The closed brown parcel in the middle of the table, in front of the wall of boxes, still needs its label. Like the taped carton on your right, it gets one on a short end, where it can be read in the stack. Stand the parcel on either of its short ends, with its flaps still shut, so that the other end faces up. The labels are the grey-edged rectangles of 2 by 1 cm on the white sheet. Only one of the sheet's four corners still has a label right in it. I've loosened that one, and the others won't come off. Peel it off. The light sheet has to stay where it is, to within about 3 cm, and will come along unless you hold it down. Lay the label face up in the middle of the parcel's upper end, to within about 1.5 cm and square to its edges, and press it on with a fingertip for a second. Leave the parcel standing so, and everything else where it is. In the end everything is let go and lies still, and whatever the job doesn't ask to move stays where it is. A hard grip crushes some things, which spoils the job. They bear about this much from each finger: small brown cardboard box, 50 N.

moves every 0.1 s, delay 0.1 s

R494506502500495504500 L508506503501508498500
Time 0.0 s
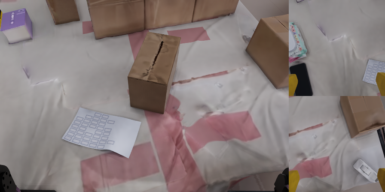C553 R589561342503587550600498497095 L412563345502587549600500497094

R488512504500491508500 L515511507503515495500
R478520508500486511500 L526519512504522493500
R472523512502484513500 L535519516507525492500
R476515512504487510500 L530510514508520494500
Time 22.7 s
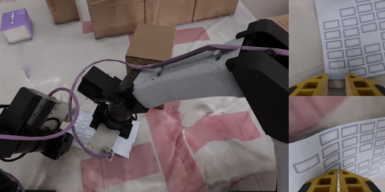C553 R471635322461592509412460524001 L444633316517590541592500461020

R507506501500502497500 L508477516509499496500
R507506501500501497500 L509478518510499495500
R507506501500501497500 L510477520511499495500
R507506501500502497500 L510477520511499495500
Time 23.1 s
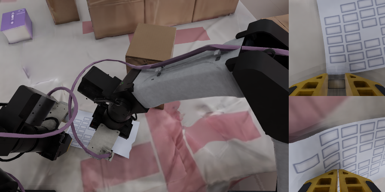C553 R471635322461592509412460524001 L443632315516590540592500461020

R507506501500502497500 L510479519510499495500
R507506501500502497500 L508483516508499496500
R507506501500502497500 L505490510505499497500
R507506501500502497500 L502496505
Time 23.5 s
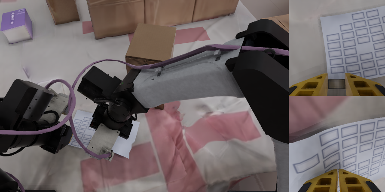C553 R471635322461592509412460524001 L445627320519586547592500462020

R507506501500501497500
R507506501500501497500
R507506501500502497500
R507506501500502497500
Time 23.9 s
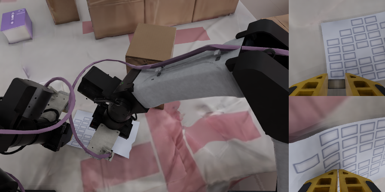C553 R471635322461592509412460524001 L446627320520586548592500462020

R503501501501502499500 L498488501
R499497500502501501500 L496475503500498500500
R498492501 L499463506
R498487501 L501461506499498500500
R497483501 L501466504497498502500
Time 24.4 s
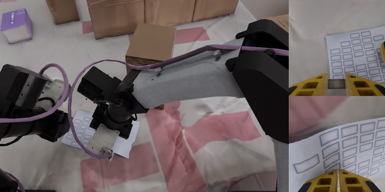C553 R471635322462592510411460524001 L447614324522582553593499464020

R499469500 L506466508496497503500
R501457500501501503500 L512464512495496503500
R506454500501506506500 L518466515496496503500
R507451502502511510500 L520470515497496502500
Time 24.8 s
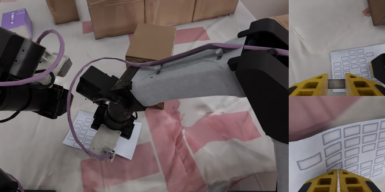C553 R474634320468594507409467525001 L452600331520582553594499466020

R508452503502515512500 L517478512496496502500
R516456504501518512509 L518481513496495502500
R521459505501519512509 L521482515497495502500
R524458506501520512505 L522483515497496503500
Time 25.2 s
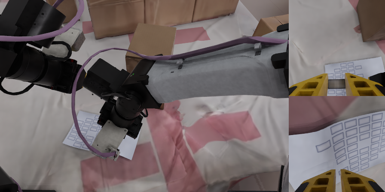C553 R481626318465593510414464536010 L461590337519582553595499468020

R524456509501520513517 L523485516498496503500
R524456511501521514517 L524485517498495502500
R525459510501520513509 L525488516498496502500
R527461508501520512518 L526490517497496503500
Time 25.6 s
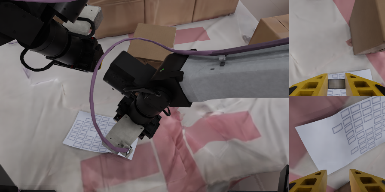C553 R491619318463591515423460550027 L471583344519582554595498470020

R527461508501520512517 L526491517497496503500
R528462508501520512509 L527493518498496503500
R529462508501520512517 L527496517498496503500
R530464507501520512517 L528498517497496504500
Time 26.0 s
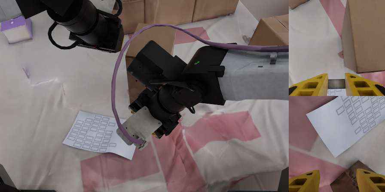C553 R501612319461590520435458563052 L482577352518581556596498472020

R530465507501519512509 L529499518497496504500
R530466506501519512517 L529502517497496504500
R527468506501518511517 L525506514497496504500
R523471505501516510509 L521509511497496505500
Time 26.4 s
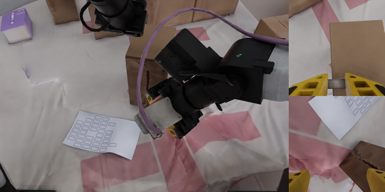C553 R511606319460588526448455573077 L494574359517581557597497475020

R519474505501514509500 L516510509497496505500
R513479504502511508500 L509511505497497505500
R511480504502511509517 L506512503497497505500
R509480504503511509517 L505512502497498505500
